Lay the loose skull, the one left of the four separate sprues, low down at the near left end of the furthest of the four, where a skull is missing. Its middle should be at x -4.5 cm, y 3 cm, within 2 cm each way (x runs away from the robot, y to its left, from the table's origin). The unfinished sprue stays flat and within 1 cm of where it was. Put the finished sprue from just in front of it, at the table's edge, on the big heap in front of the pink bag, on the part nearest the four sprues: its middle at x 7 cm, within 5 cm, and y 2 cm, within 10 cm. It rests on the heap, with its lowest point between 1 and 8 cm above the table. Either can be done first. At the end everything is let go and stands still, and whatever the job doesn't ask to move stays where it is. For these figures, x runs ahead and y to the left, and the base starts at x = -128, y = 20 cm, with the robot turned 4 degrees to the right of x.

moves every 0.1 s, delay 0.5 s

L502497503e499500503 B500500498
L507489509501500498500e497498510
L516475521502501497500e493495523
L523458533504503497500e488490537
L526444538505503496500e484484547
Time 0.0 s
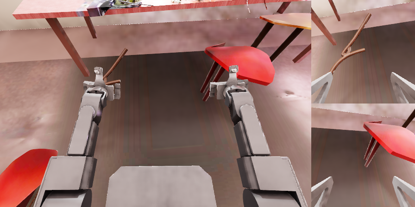C560 R580627348513553584598483496100e582605230 L443629350495554584599512498099e434605233

L531436537504504495500e481479553
L539433533502506495500e481472557
L541433528500507496500e480465560
L541436520498507497500e479457560
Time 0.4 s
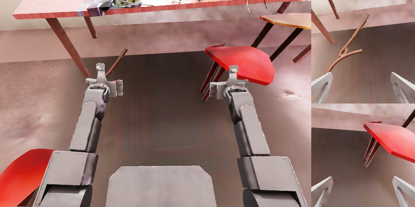C560 R580627348513553584598483496100e582605230 L447625354497555583600507499099e433604239

L537443510495507499500e479451557
L533451501492507500500e480445552
L526461494489506502500e481441547
L516469488487505504500e482439540
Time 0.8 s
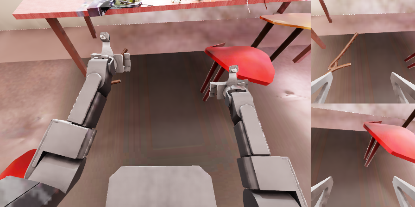C560 R580627348513553584598483496100e582605230 L463600369507557582600495495099e426592263

L506477483485502506500e483439533
L496483479484500507500e484440525
L490487478485499507500e486443519
L484489478486496508500e487449513
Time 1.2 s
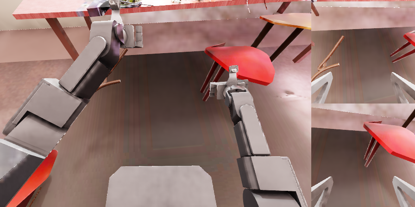C560 R580627348513553584598483496100e581605231 L475584370514567573599489490099e420575282

L481492479487495507500e489456508
L485494482490496505500e491465505
L485496487493497505500e492474501
L490498491495499503500e495485500
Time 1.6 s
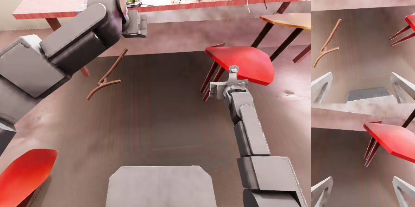C560 R580627348513553584598483496100e581605231 L477576361510586550599492493099e414549296

L495499496e497494499
L497500498
L497500499
L497500499
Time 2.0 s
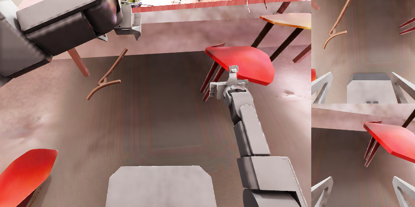C560 R580627348513553584598483496100e581605231 L472573354501593536600498501099e411535299

L497500499
L498500499
L498500499
hold
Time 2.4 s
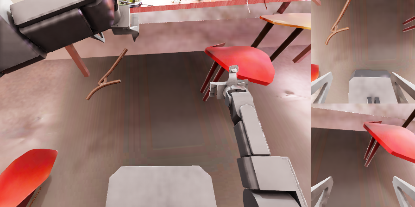C560 R580627348513553584598483496100e582605231 L470573352500594533600500502099e410532300

hold
B505500499
B510501498
B515501497
B519501496
B520502495
B520502495
B520502496
B520502496
B520502496
B521502495
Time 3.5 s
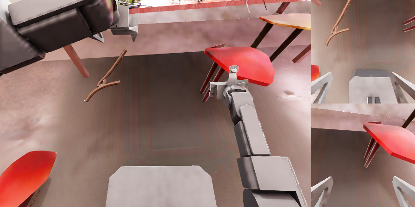C560 R580627348513553584598483496100e581605231 L470573352499594533600500502099e409532299

B521503495
B520503495
B520503495
B520503496
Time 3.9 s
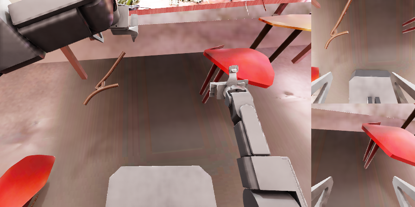C560 R580627348513553584598483496100e581605231 L470573352499594533600500502099e409532299

B520502496
B520502496
B520502496
B520502495
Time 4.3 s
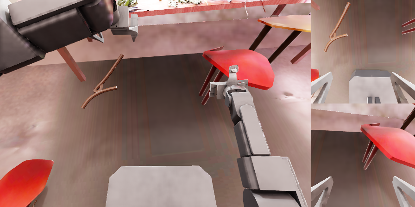C560 R580627348513553584598483496100e581605231 L470573352499594533600500502099e409532299

B520503495
B520503495
B520503496
B521503496
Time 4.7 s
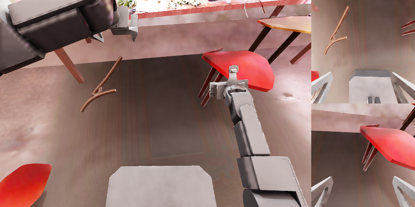C560 R580627348513553584598483496100e581605230 L470573352499594533600500502099e409532299

B521502496
B521502495
B520502495
B520502495
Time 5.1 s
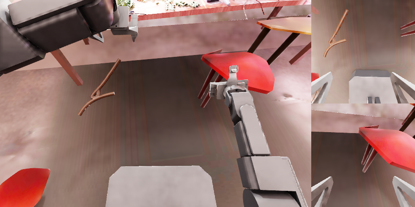C560 R580627348513553584598483496100e581605231 L470573352499594533600500502099e409532299

B520502496
B520503496
B520503496
B520503496
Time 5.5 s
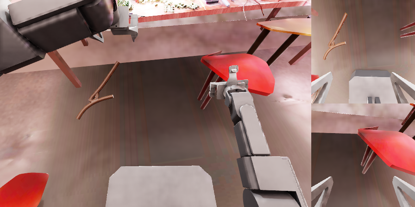C560 R580627348513553584598483496100e581605231 L470573352499594533600500502099e409532299

B520503495
B520502495
B520502495
B520502495
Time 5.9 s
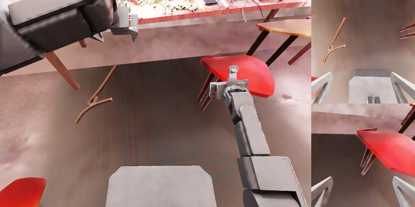C560 R580627348513553584598483496100e582605231 L470573352499594533600500502099e409532299

B520502496
B520502496
B520502496
B520502495
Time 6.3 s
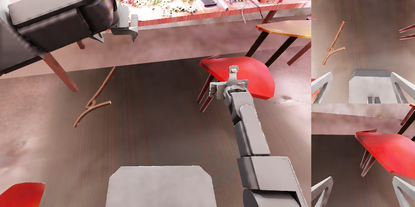C560 R580627348513553584598483496100e581605231 L470573352499594533600500502099e409532299

B520502495
B520502495
B520502496
B521502496
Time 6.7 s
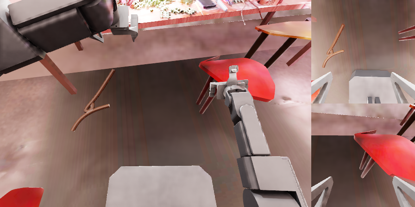C560 R580627348513553584598483496100e581605230 L470573352499594533600500502099e409532299

B521502496
B521502495
B520502495
B520502495
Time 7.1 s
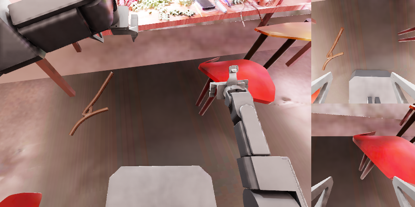C560 R580627348513553584598483496100e581605231 L470573352499594533600500502099e409532299

B520502496
B520501496
B520501496
B520501495
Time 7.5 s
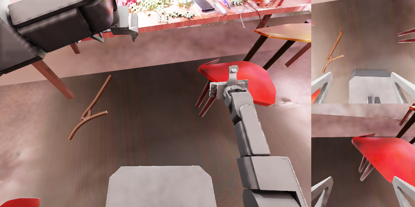C560 R580627348513553584598483496100e581605231 L470573352499594533600500502099e409532299

B520501495
B520501495
B521501496
B521501496
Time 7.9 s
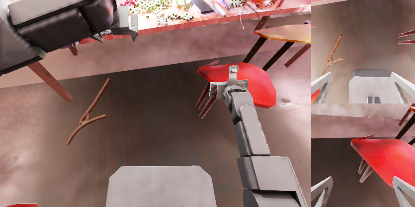C560 R580627348513553584598483496100e581605230 L470573352499594533600500502099e409532299

B521500496
B521500495
B520500495
B520500495
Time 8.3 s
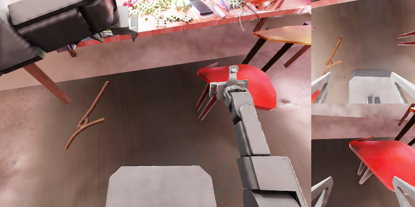C560 R580627348513553584598483496100e582605231 L470573352499594533600500502099e409532299

B520500495
B520500496
B520500496
B520501496
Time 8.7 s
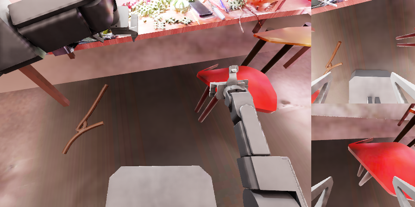C560 R580627348513553584598483496100e581605231 L470573352499594533600500502099e409532299

B520501495
B521501495
B521500496
B521500496
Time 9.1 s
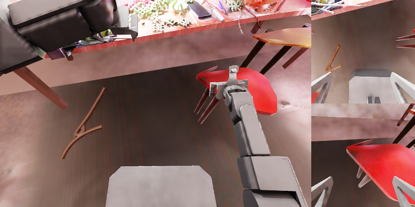C560 R580627348513553584598483496100e581605230 L470573352499594533600500502099e409532299

B521500496
B520500495
B520500495
B520500495
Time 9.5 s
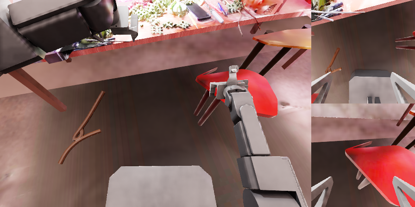C560 R580627348513553584598483496100e582605231 L470573352499594533600500502099e409532299

B520500495
B520501496
B520501496
B521501496
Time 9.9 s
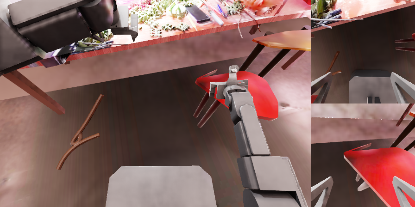C560 R580627348513553584598483496100e581605231 L470573352499594533600500502099e409532299

B521500496
B521500495
B521500495
B520500495
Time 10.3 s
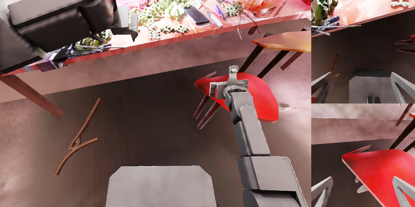C560 R580627348513553584598483496100e582605231 L470573352499594533600500502099e409532299

B520501496
B520501496
B520501496
B520500495
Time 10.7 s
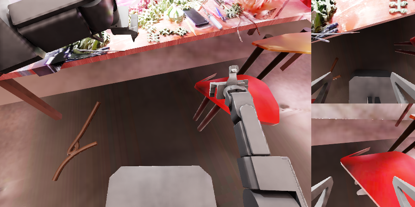C560 R580627348513553584598483496100e581605231 L470573352499594533600500502099e409532299

B521500495
B521500495
B521500495
B521500496
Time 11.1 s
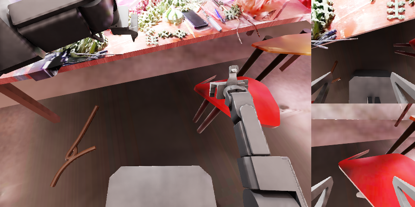C560 R580627348513553584598483496100e582605231 L470573352499594533600500502099e410532299

B520501496
B520501496
B520501496
B520500495
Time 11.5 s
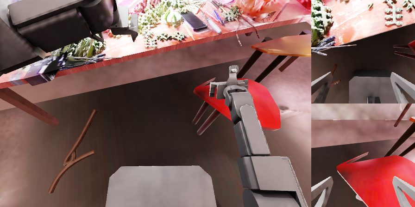C560 R580627348513553584598483496100e581605231 L470573352499594533600500502099e409532299

B520500495
B521500495
B521500496
B521500496
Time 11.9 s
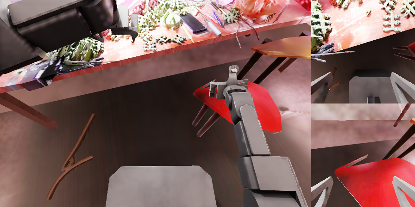C560 R580627348513553584598483496100e582605231 L470573352499594533600500502099e410532299

B521500496
B520501495
B520501495
B520501495
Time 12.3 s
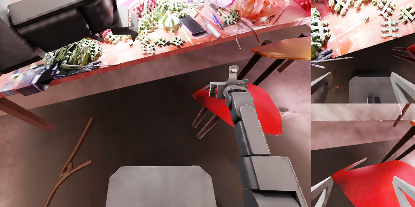C560 R580627348513553584598483496100e581605231 L470573352499594533600500502099e409532299

B520500495
B521500496
B521500496
B521500496
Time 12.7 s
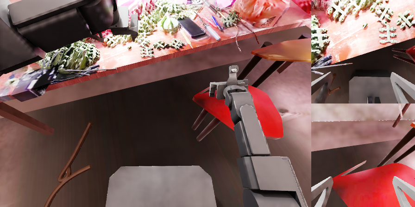C560 R580627348513553584598483496100e582605231 L470573352499594533600500502099e409532299

B521501496
B520501495
B520501495
B520500495
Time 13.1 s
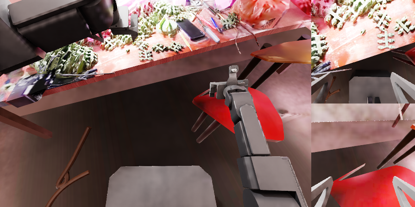C560 R580627348513553584598483496100e581605231 L470573352499594533600500502099e409532299

B520500496
B520500496
B521500495
B521501495
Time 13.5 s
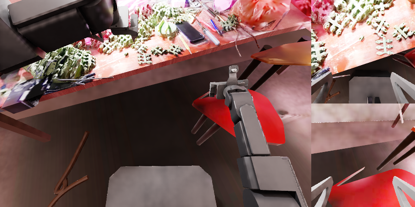C560 R580627348513553584598483496100e582605231 L470573352499594533600500502099e409532299

B521501495
B521501496
B520501496
B520500496
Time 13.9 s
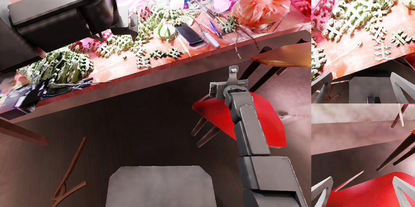C560 R580627348513553584598483496100e581605231 L470573352499594533600500502099e409532299

B520500495
B520500495
B521500495
B521500495
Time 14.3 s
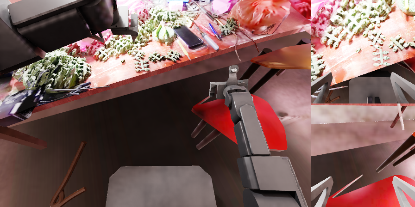C560 R580627348513553584598483496100e582605230 L470573352499594533600500502099e410532299

B521501496
B516500497
B510500498
B506500499
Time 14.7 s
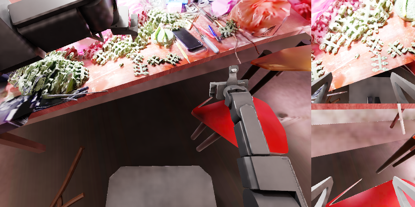C560 R580627348513553584598483496100e581605231 L470573352499594533600500502099e409532299

hold
hold
hold
hold
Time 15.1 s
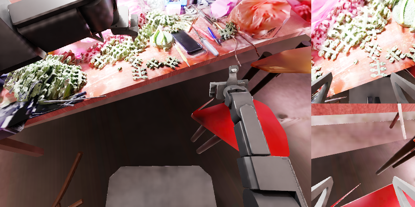C560 R580627348513553584598483496100e581605230 L470573352499594533600500502099e409532299

L503506498499499500500
L507512495497498500500
L515523491494498500493
L522530489492499499493e520502511
L521526490494500499500e517498510
L514520494496499502495
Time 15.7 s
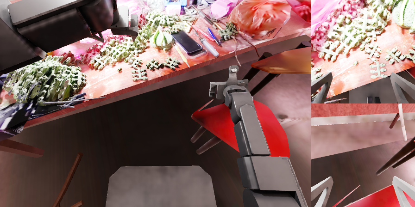C560 R580627348513553584598483496100e581605231 L470573352499594533600500503099e410532300

L516521494494497500495
L521526492493498500500
L516520493495500500500e516501507
L510519493495499500500e512498506
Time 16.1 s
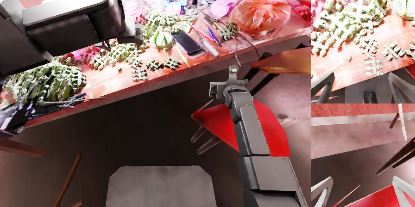C560 R580627348513553584598483496100e581605231 L475583347500597525600499504092e414533301

L507513498497498502500
L511509499497499500500
L513510498498500500500
L509510497497499500500
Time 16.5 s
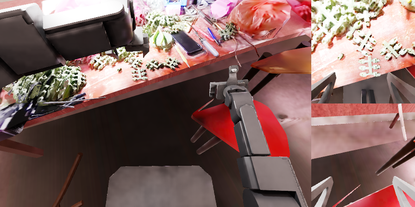C560 R580627348513553584598483496100e581605231 L480588345500598520600499507087e418534303

L508509498e509497504
L508510497498499500494e509498504
L506507500499500501494
L509505501
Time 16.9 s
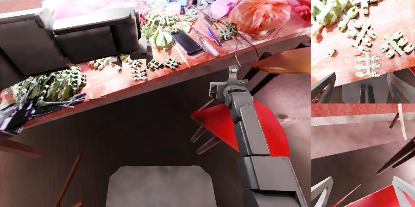C560 R580627348513553584598483496100e581605231 L482593344499599515600500509087e421535305

L509506500498499500500
L508504500
L506502501
L505502500
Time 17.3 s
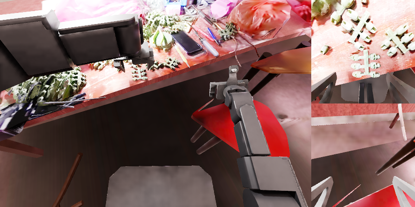C560 R580627348513553584598483496100e581605231 L483597341499599511599500510083e423535305

L504502501
L505502500
L504502501
L505501501
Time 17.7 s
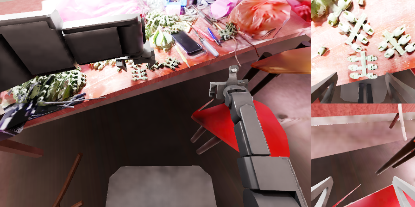C560 R580627348513553584598483496100e581605231 L484597342499599511599500511081e424536306

L505502501
L505502500
L505502500
L505501500
L505501500
L505501500
L504510499
L504518498
L503520497
L503516498
L504510502
L504510502
L504512500
L504512500
